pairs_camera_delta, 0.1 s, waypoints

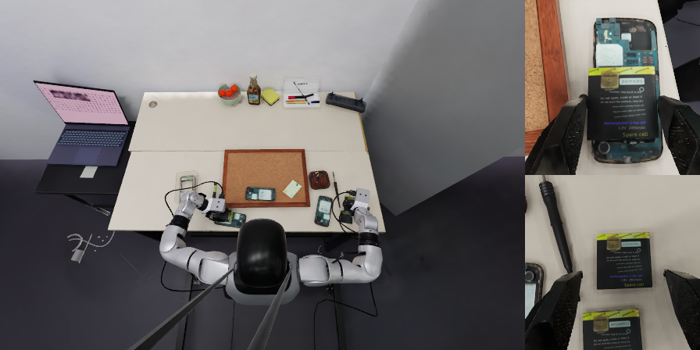R 389 124 1004, 15 -21 97, 97 22 -10, 62. L -163 169 990, 62 45 64, -16 87 -47, 51. Camera 1002, -1 -44 -90

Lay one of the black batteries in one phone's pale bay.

R: position x=-1 y=+0 z=-1 rotation rx=+0.2 ry=+0.0 rz=-0.1 grip=+1 | L: position x=-5 y=-1 z=-3 rotation rx=+0.3 ry=+0.8 rz=-0.8 grip=-41
